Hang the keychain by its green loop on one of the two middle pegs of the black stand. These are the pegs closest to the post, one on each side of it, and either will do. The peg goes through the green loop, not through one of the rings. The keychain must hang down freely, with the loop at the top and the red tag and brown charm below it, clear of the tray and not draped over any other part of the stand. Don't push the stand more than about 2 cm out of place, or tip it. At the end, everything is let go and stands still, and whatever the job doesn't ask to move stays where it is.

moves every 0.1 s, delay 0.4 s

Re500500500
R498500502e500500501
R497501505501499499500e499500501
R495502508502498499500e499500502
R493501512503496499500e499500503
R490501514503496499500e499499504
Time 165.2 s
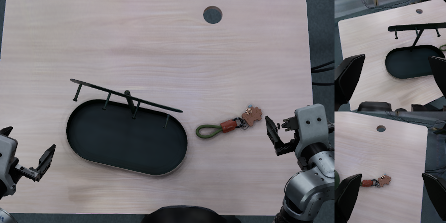C578 R562714295481561577597501523082e553706229 L440696281534557575592497461082e435695220

R488500517504496499500e499499505
R485500519505496499500e498499505
R482499522506495500500e498499505
R480498523508495501500e498499506
R479497524509496502500e497499506
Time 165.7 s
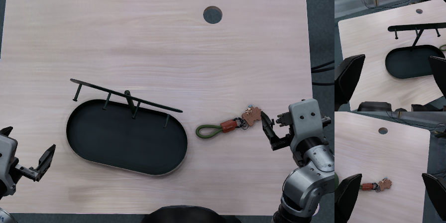C578 R559715299479559578596499526082e553706230 L440696281534557575592497461082e435695220

R477495525510497503500e497499506
R475492526510498505500e497498508
R474491526510500506500e497498508
R475490526510501508500e497498508
R475490525510503510500e497498508
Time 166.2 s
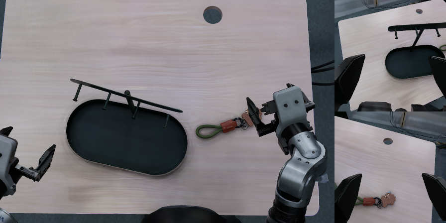C578 R552716308475552582595497531082e552706232 L440696281534557575592497461082e435695220

R477489523510505512500e496498508
R479489522509507514500e496498508
R482490520507509515500e496498508
R486492519505512516500e496497509
R489496516502514517500e496497509
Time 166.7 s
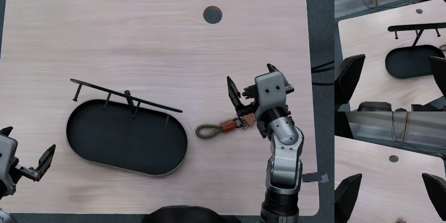C578 R542714318473538588596502528082e550705235 L440696281534557575592497461082e435695220

R493501514499515518500e496497509
R496506511496517519500e496497508
R499511508494519519500e495497508
R501516504491520518500e495497508
R502521500488520518500e495497508
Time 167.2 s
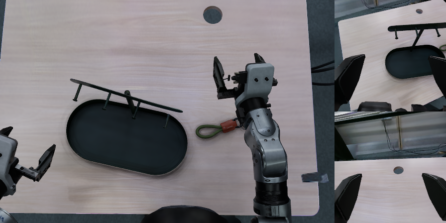C578 R537714325483529594597522511082e549704237 L440696281534557575592497461082e435695220

R503525496485520517500e496496508
R503530491483520516500e496496508
R502532486481520514500e496496507
R501533482479520513500e496496507
R499533478478519512500e495496508
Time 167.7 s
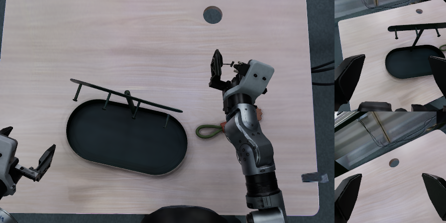C578 R537722327503541591587543477082e547703240 L440696281534557575592497461082e435695220

R498532475477518511500e496496507
R497530472477517510500e496497506
R496526470478515508500e496497506
R495523469478514507500e497497505
R493519471479512506500e497497506
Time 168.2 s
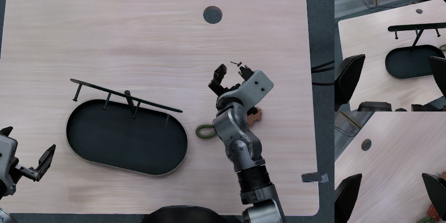C578 R539738318519570569566543438082e545702243 L440696281534557575592497461082e435695220

R493515473481511506500e497497506
R493512475483509505500e497498504
R493508479486507504500e497498503
R494505483489506503500e498498503
R495502488492504502500e499498503
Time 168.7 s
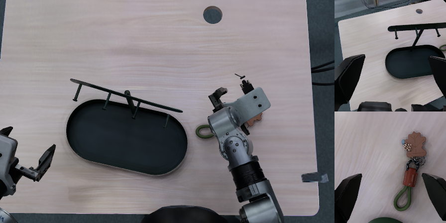C578 R539749304524591535546522414082e544701244 L440696281534557575592497461082e435695220

R496500495496502501500e499498503
R498498500e499498503
R499497503
R499496504
R499496504
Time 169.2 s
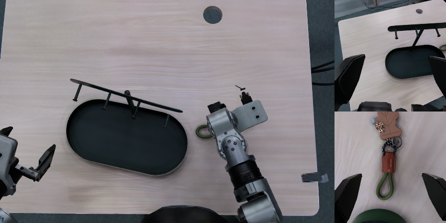C578 R537753295522596514536506407082e544701245 L440696281534557575592497461082e435695220

R499496504
R499497504
R499498503
hold
hold
hold
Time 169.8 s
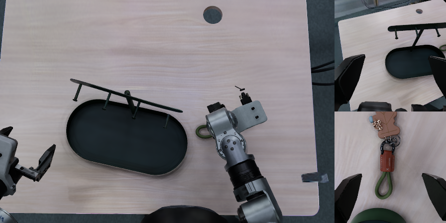C578 R537753294522597513535505407082e544700245 L440696281534557575592497461082e435695220

R501508501499501500482
R501516503500501500482
R502522504500501500471
R503523503499501500480
R504521501499501500488
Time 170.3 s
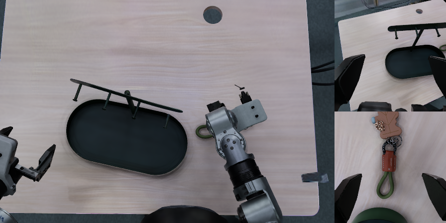C578 R537753295522597514536505407078e543700246 L440696281534557575592497461082e435695220

R504520498
R503516497499501500495
R502512497
R502508497
R502506497
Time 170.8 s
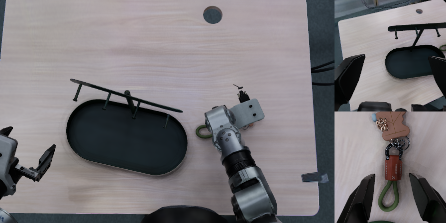C578 R537761297522596514535506406045e540696251 L440696281534557575592497461082e435695220

R501503498499500500478
R500502499500500500478
R500502499500500500488
hold
R499501499
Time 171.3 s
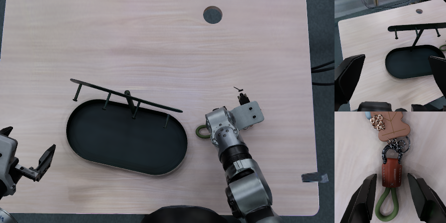C578 R538764297522597513534505406041e538693254 L440696281534557575592497461082e435695220

R499501499
R499493500501500501506
R499485500
R498470506509499501500
R497457516518499500500
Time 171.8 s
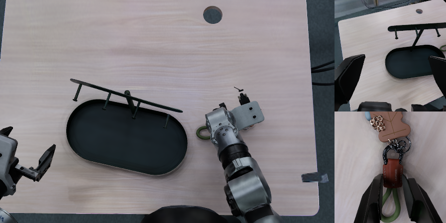C578 R538765297523596513534505406024e538693254 L440696281534557575592497461082e435695220

R497450521525499500500
R497448522526499500500
R499449519526500500500
R500450518525500500500
R500466512517500499500
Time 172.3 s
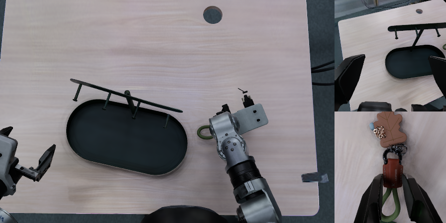C578 R538757297520595523533515407024e544701244 L440696281534557575592497461082e435695220

R501482506508500499500
R502494502
R502498500
R503499500
R503498500
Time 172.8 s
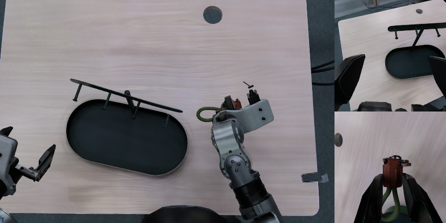C578 R537740304518584551534544417024e547704237 L440696281534557575592497461082e435695220

R502498500
hold
hold
hold
hold
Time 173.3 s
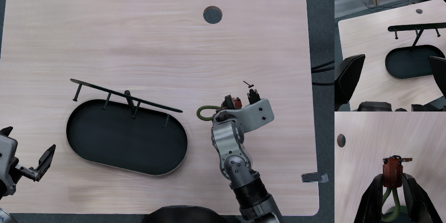C578 R537739304519583553534545417024e547704237 L440696281534557575592497461082e435695220

hold
R497499497505495497500
R493498494510490493500
R488496493514485490500
R486493494516484490500
R486492494516484490500
R486492494516484490500
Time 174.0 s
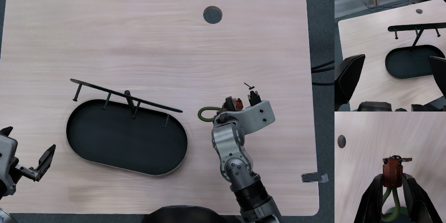C578 R537739303520581555537546419024e548705235 L440696281534557575592497461082e435695220

R485493494516483490500
R486494493515483490500
R486494493514483491500
R486495493514483491500
R486496492514483491500
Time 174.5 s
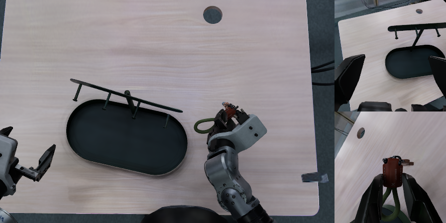C578 R534738299516566573558554439024e551707226 L440696281534557575592497461082e435695220

R486496491514483491500
R487498491513483490500
R488498491513483490500
R488499490513483490500
R488499490512483490500
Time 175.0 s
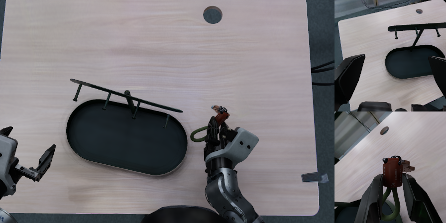C578 R529736295502545589579554472024e557706219 L440696281534557575592497461082e435695220

R489499490512483490500
R489499490512483490500
R489500489511483490500
R489500489510483490500
R490500490511482489500
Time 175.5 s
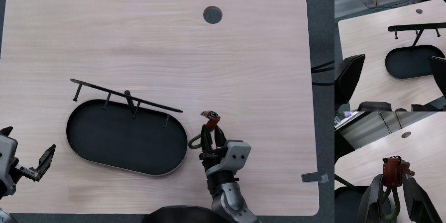C578 R524735292482527595590544504024e560705217 L440696281534557575592497461082e435695220

R489499491511482489500
R490500491511483489500
R490500491510483489500
R491501491510483489500
R492501491510483488500
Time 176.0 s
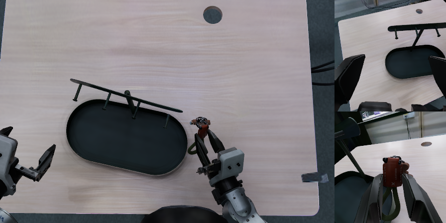C578 R520734288460514591590527535024e563703218 L440696281534557575592497461082e435695220

R492501491510484488500
R492501491509484488500
R491502491509484487500
R492502492509484487500
R492502492509485487500
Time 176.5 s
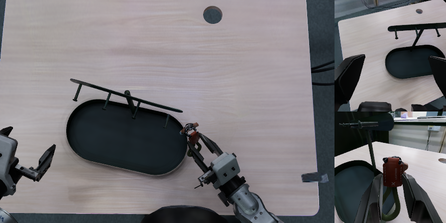C578 R515733285439508579579504561024e566702221 L440696281534557575592497461082e435695220

R493502493509485487500
R493502493509485486500
R493501494509485486500
R493502494509486485500
R493501495509487485500
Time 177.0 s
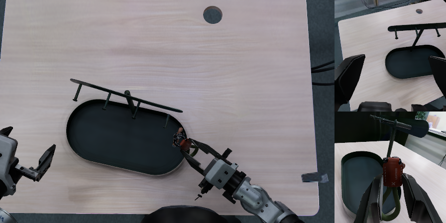C578 R510732282422510562559480578024e568700226 L440696281534557575592497461082e435695220

R493501495509487485500
R493501496509487485500
R493501497509488485500
R494501498509488484500
R493501498509489484500
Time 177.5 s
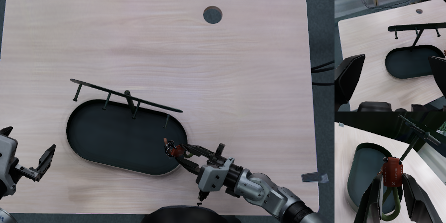C578 R506732278412520543532457584024e571696231 L440696281534557575592497461082e435695220

R493501499510490484500
R493501499510490484500
R494500500510490483500
R494500501511491483500
R494500502511492483500
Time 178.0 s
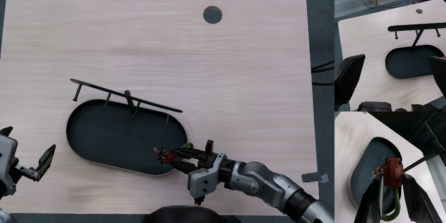C578 R502732276411536528501440580024e573693236 L440696281534557575592497461082e435695220

R494500502512492483500
R494500502512492483500
R493500502512493483500
R493500503513494483500
R493499504514495483500
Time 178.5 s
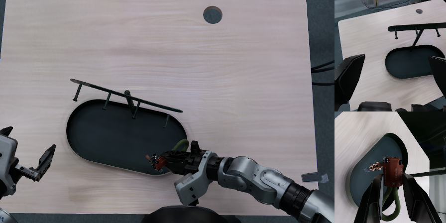C578 R499732274418553520471431567024e572690241 L440696281534557575592497461082e435695220

R494499505514495483500
R494499505514496483500
R493499506515496483500
R493499506516497484500
R494499507517497484500
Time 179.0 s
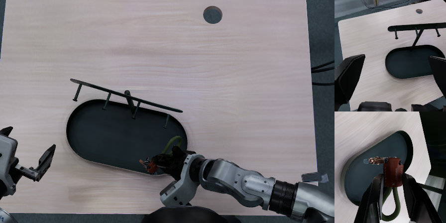C578 R495732273431569521445431547024e568690246 L440696281534557575592497461082e435695220

R494499508518498484500
R493498509518499485500
R494499509519500485500
R495499511519500485500
R494499512520500486500
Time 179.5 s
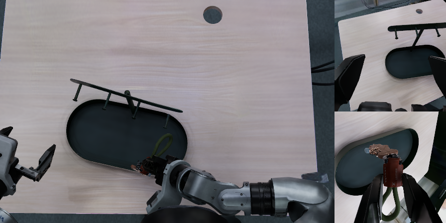C578 R491733272447578532425439525024e560691251 L440696281534557575592497461082e435695220

R493499513521501488500
R493499512521501490500
R494498513519501491500
R496497512516501493500
R496497511514502495500
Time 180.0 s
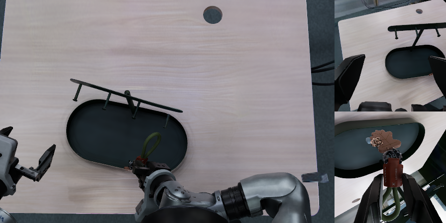C578 R486733273461577551412453505024e549692254 L440696281534557575592497461082e435695220

R495498511513502496500
R494498511514501496500
R496498509511501496500
R499498507507502498500
R500498505503502500500
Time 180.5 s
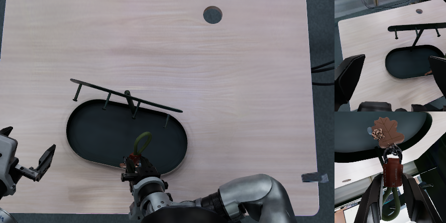C578 R483733276469566568407464493024e541694253 L440696281534557575592497461082e435695220

R500498504
R500499503
R500498503
R500498503
R499498502
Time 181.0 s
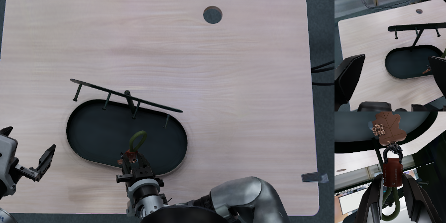C578 R481733277471559575406469488024e537694252 L440696281534557575592497461082e435695220

R500499502
hold
hold
hold
hold
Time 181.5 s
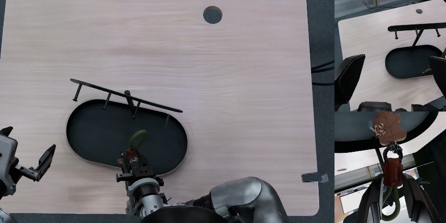C578 R481732278471559576406468489024e537694252 L440696281534557575592497461082e435695220

R496496512
R492492524
R494495527
R497499523
R501502519
R504502519
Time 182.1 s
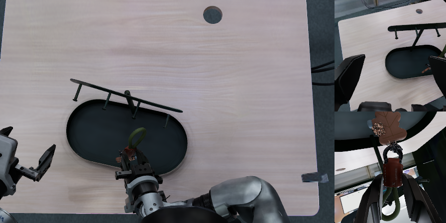C578 R480731281471558576406467489024e537694253 L440696281534557575592497461082e435695220

R506505516505500494500
R506507513512500489500
R504506508511500490500
R506505508511500490500
R507506508510501491500
